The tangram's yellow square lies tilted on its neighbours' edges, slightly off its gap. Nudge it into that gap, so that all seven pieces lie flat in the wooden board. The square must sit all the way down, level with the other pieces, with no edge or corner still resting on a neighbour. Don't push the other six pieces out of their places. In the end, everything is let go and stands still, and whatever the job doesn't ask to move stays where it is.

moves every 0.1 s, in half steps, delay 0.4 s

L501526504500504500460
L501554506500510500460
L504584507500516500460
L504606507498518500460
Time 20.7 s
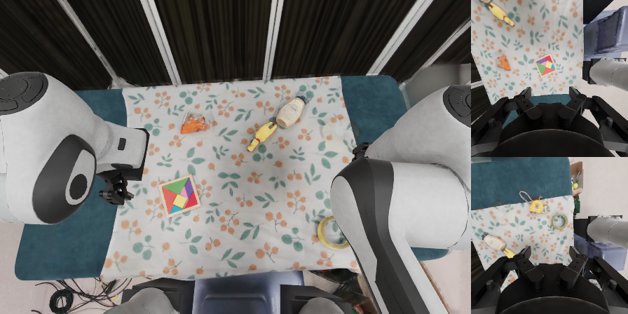C570 R559644286500600499492499400085e551560168 L436645294500600500496500400085e427559177

L504618507496520501460
L504618507496522501460
L504616507496522501472
L502614508496522501486
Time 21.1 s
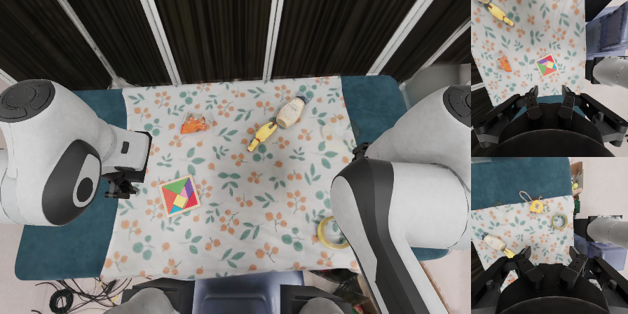C570 R559644286500600499492499400085e551560168 L436652295500600502491502400042e427558179

L499614506496522501500
L499614506497522503500
L499614504497522503500
L498614502497522503500
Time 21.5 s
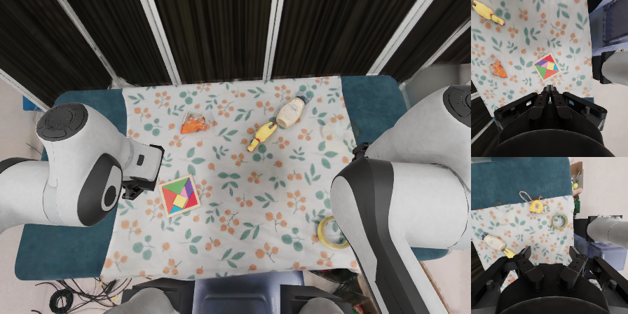C570 R559644286500600499492499400085e551560168 L437668297501600501482502402001e428555188

L498614502496522501499
L498608500496520501499
L498586498496516501499
L498576498497514503499
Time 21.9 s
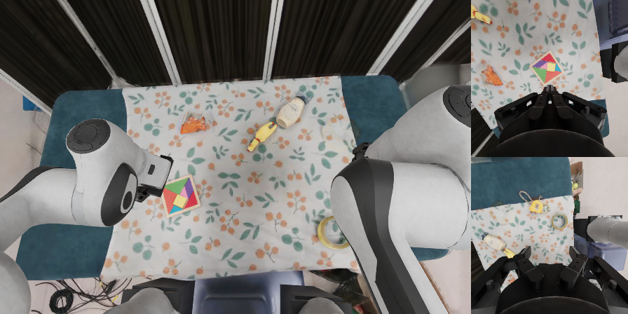C570 R559644286500600499492499400085e551560168 L438682298500600502473502404001e428553202

L498564498498514502499
L498556498498514502499
L498550498498512500499
L495546497498510500499
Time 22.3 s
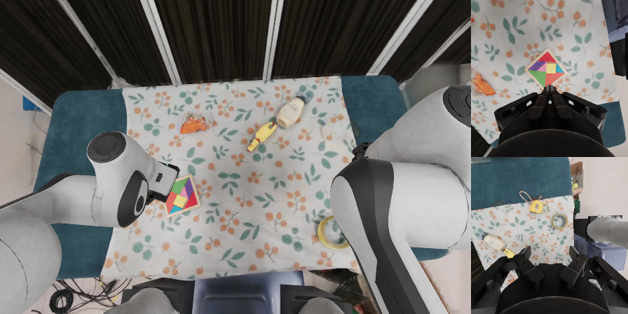C570 R559644286500600499492499400085e551560168 L438695298500600501466501406001e429552215

L496540499498508500499
L498536498498508500499
L498534498498508500499
L498532500498508500499
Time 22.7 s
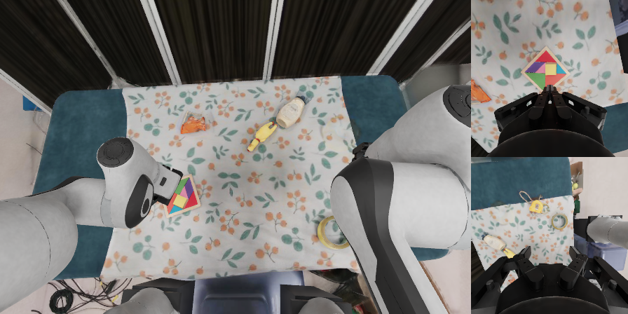C570 R559644286500600499492499400085e551560168 L438701298500600501462501407001e430552223

L498532500498506500499
L498526500
L498522500
L498516502
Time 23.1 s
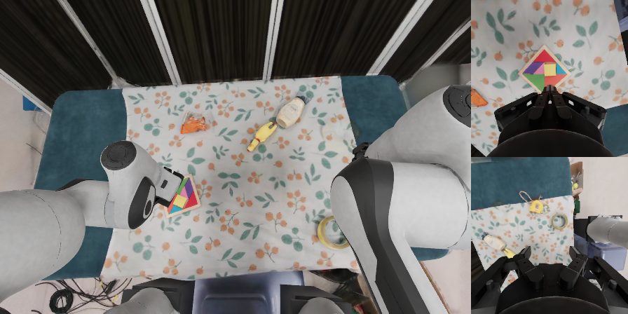C570 R559644286500600499492499400085e551560168 L438705298500600501460501408001e431553228

L498514502
L499512504
L498512502
L498512502
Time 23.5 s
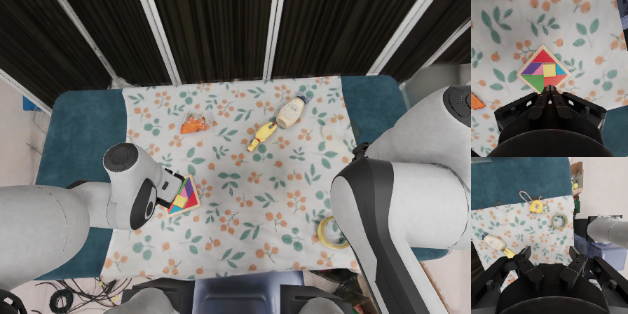C570 R559644286500600499492499400085e551560168 L438707298500600501459500409001e431554230

L498510502
L500506502
hold
hold
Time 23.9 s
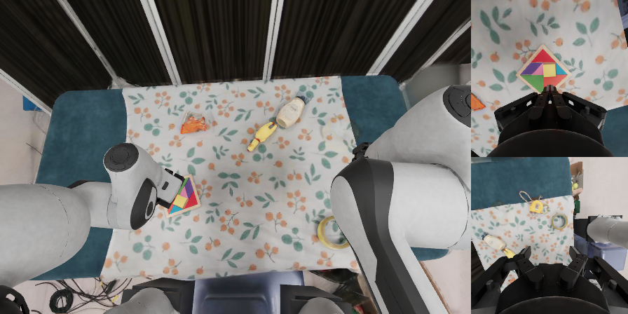C570 R559644286500600499492499400085e551560168 L437707298500600500458500409001e431554231

hold
L500496498
L500496498
L500496498
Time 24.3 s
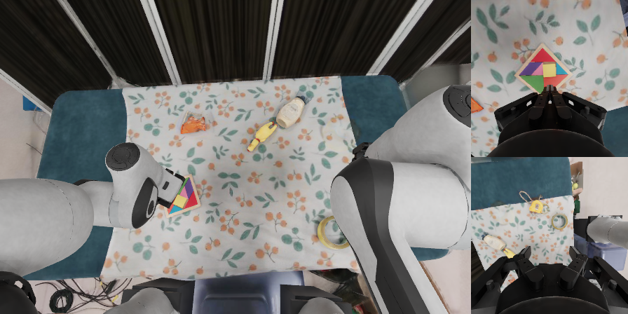C570 R559644286500600499492499400085e551560168 L437709298499600500458499409001e431554233

L500496498
L500496498
L500496498
L500496498
L503510497
L505520495
L505522495
L507530492
L508536490
L508536490
L508536490
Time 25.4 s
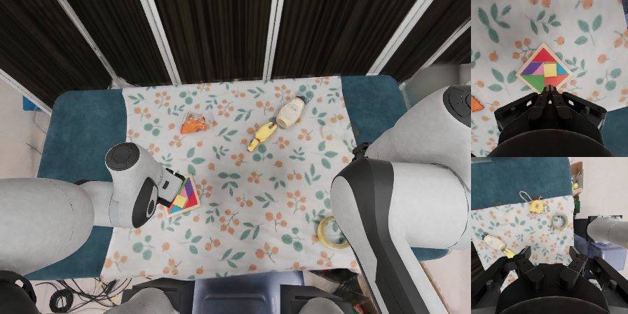C570 R559644286500600499492499400085e551560168 L437709299500600501458500409001e431555234

L508536492
L508530492
L509526494
L509524496
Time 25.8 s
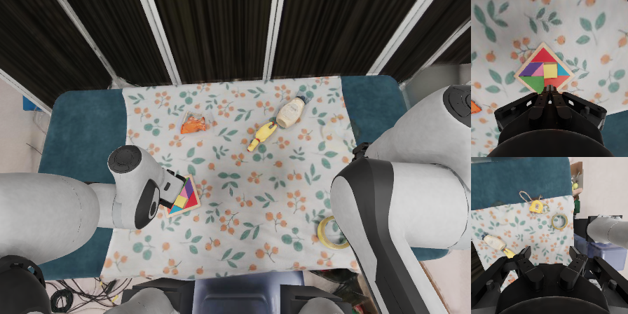C570 R559644286500600499492499400085e551560168 L438712298500600501458500409001e432556237

L510520498
L510516498
L510514498
L510512500
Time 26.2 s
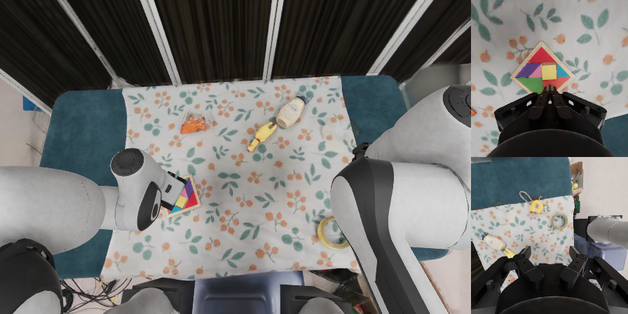C570 R559644286500600499492499400085e551560168 L437714298499600500458500409001e433557240

L510512500
L510512500
L508512498
L504510501
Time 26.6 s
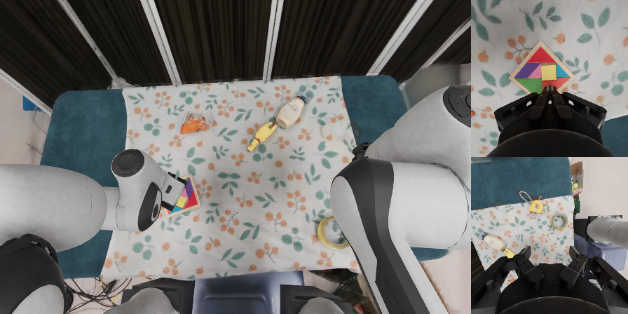C570 R559644286500600499492499400085e551560168 L438715298499600500458500409001e433557241

L500506502
L499502504
L499498504
L498496502
L498496500
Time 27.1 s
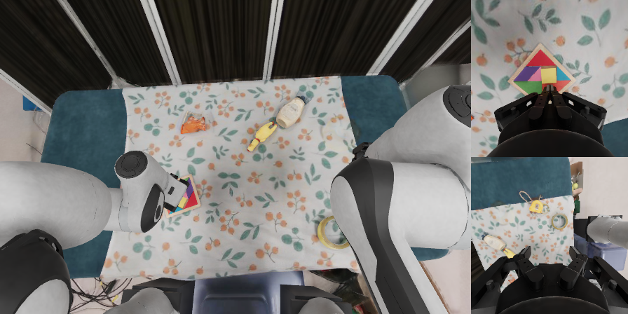C570 R559644286500600499492499400085e551560168 L439717297500600500458500409001e433558242

L498498498
L498498498
L498498498
hold
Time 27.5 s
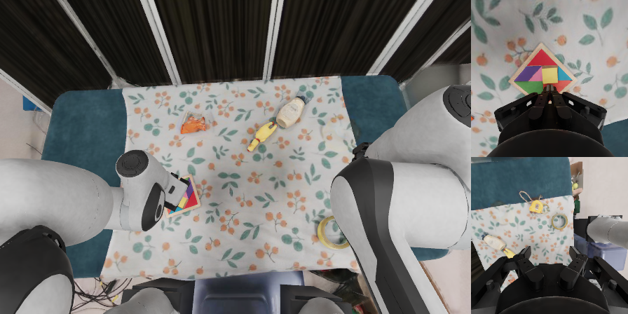C570 R559644286500600499492499400085e551560168 L439717298500600500458500409001e433558243

hold
hold
hold
L502498498
L503500497
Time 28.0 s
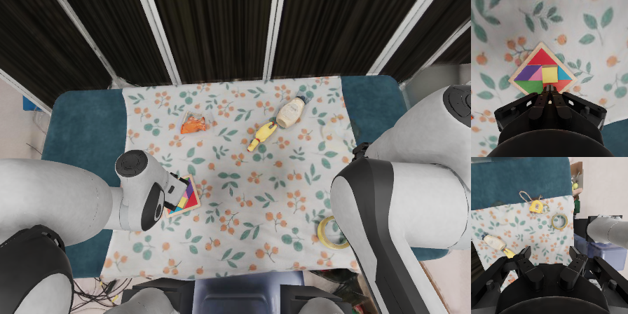C570 R559644286500600499492499400085e551560168 L439717298500600500458500409001e433558243

L505500497
L507500496
L509500496
L509500496
L511500494
L511500494
L511500494
L511500494
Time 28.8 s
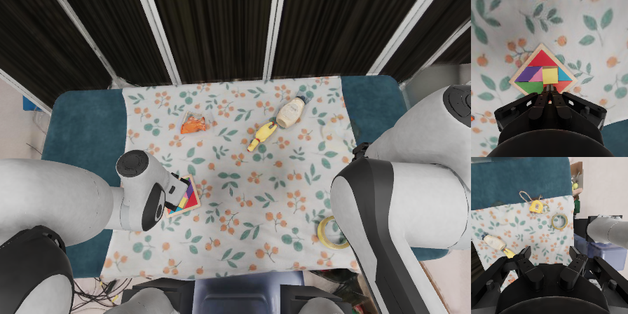C570 R559644286500600499492499400085e551560168 L440717298500600500457500410001e434558243

L511500494
L509500494
L509500494
L507500494
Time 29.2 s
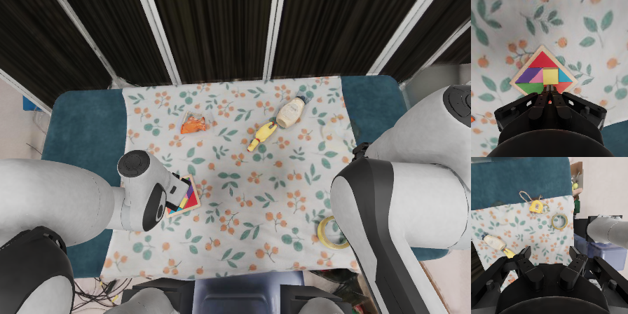C570 R559644286500600499492499400085e551560168 L440717298500600500457500409001e434558243

L507500494
L507500494
L505500495
L501500494
L497500495
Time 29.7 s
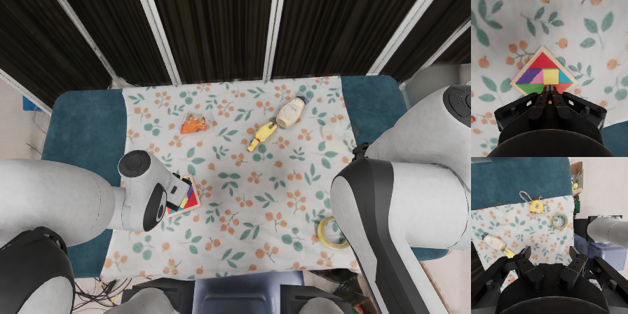C570 R559644286500600499492499400085e551560168 L441717298500600500458500409001e434558243

L493498497
L494498499
L496498501
hold
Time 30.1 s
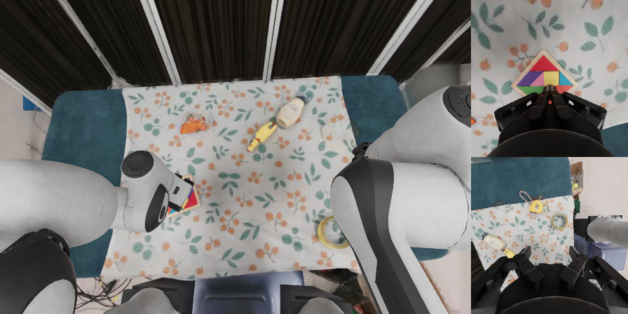C570 R559644286500600499492499400085e551560168 L442717297500600500458500409001e434558243

hold
hold
hold
hold
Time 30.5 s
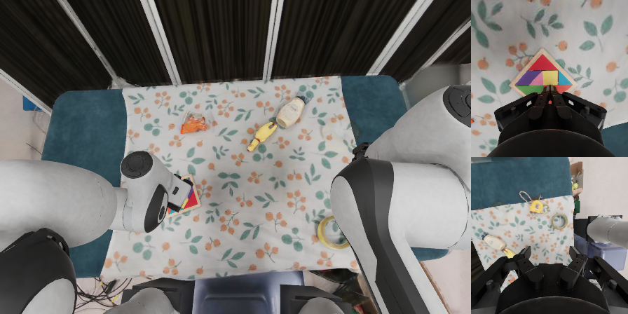C570 R559644286500600499492499400085e551560168 L442717297500600500459499409001e434558242

L494486501
L491474504
L483446508502502500540
L477418509500502500540
L470392511500502500540
L464374514502502500540
L472400510502502500540
L479434505502502500540
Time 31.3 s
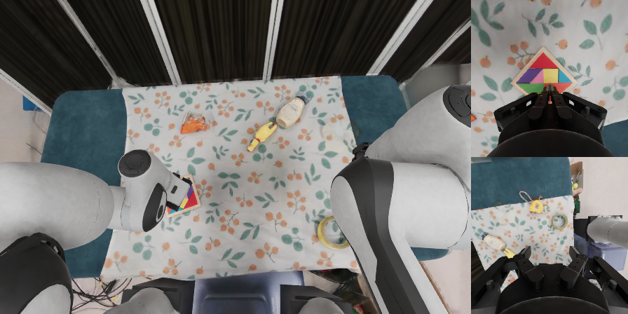C570 R559644286500600499492499400085e551560168 L440714298499600500458500409014e433556237

L483470498500502500536
L486494493498504500524
L486504493496504501513
L487502495
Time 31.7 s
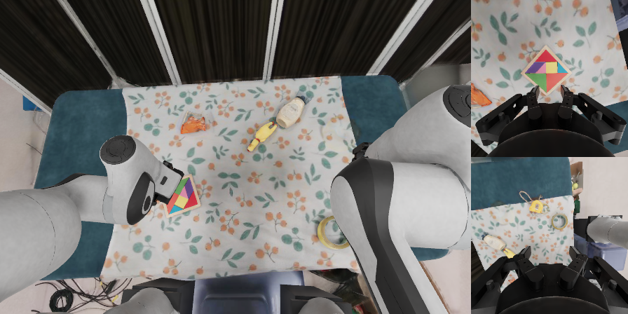C570 R559644286500600499492499400085e551560168 L438699300500600501459501409061e430553224

L487500499
L492500502
hold
L503498503
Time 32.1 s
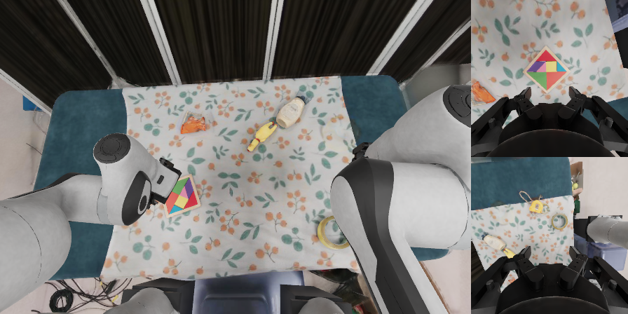C570 R559644286500600499492499400085e551560168 L437698299500600501458501409085e429552220

L505498503
L505498503
L503498503
L501498504
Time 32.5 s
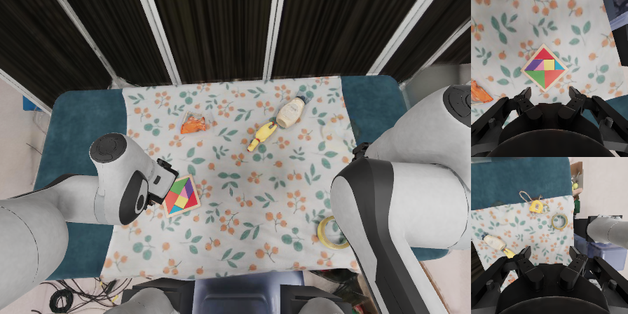C570 R559644286500600499492499400085e551560168 L435698299500600500457500409085e429552220

L501498504
L501498504
hold
hold
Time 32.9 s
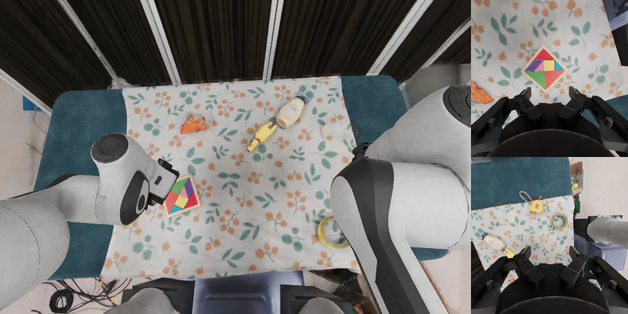C570 R559644286500600499492499400085e551560168 L436698299500600500457500410085e429552220

hold
hold
hold
hold
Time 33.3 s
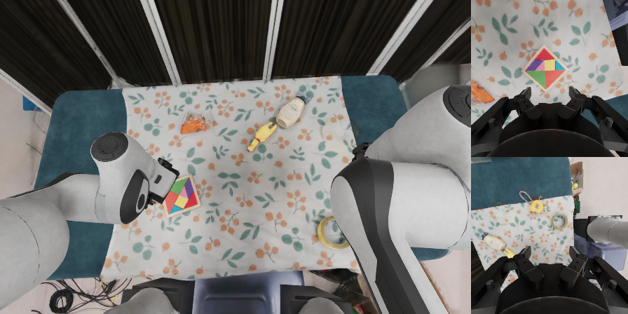C570 R559644286500600499492499400085e551560168 L436698300500600500457500410085e429552220

hold
hold
hold
hold
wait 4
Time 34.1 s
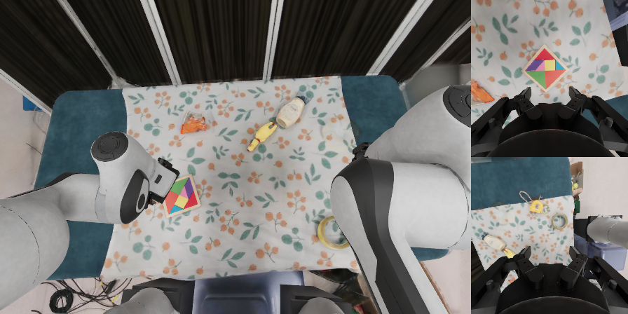C570 R559644286500600499492499400085e551560168 L436698300500600500457500410085e429552220

done
